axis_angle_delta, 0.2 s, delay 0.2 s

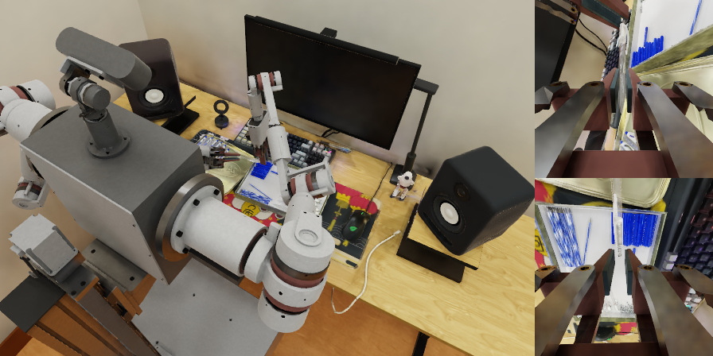R 503 8 96, 1 -11 -99, 98 18 -1, 13. L 469 111 79, 77 -53 -35, -52 -20 -83, 8. Camera -233 -467 1081, 53 33 -78, 53 -85 0

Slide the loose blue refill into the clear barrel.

right position: -0.4 -0.4 0.7; rotation: 0.28 0.02 -0.96 0.4; gripper: 1.4
left position: 0.1 0.5 0.4; rotation: -0.99 0.09 -0.09 1.4; gripper: 0.0
